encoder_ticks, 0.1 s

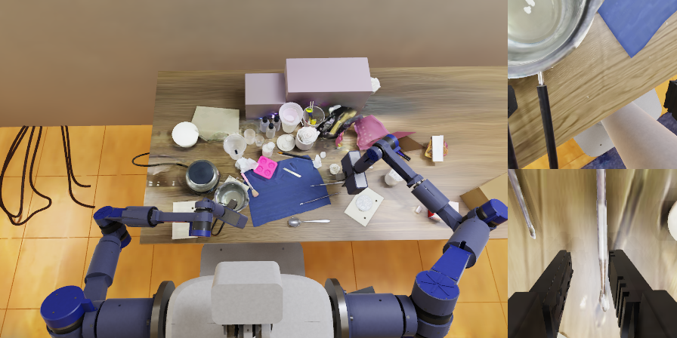R joints -43 44 31 -89 67 84 -60, 471 -387 28, -2 10 -99, 100 9 -1, 20. L joints 37 82 -11 -112 -51 93 -68, 315 64 112, 8 -24 -97, -46 -87 18, 82. Camera 57 -12 1310, 35 0 -94, -2 -100 0
1557,2551,2401,1040,2811,3006,1367,20,2465,2980,1918,769,1464,3112,1280,82

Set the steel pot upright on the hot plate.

1558,2549,2402,1037,2809,3004,1369,19,2397,2974,1976,781,1409,3149,1229,82
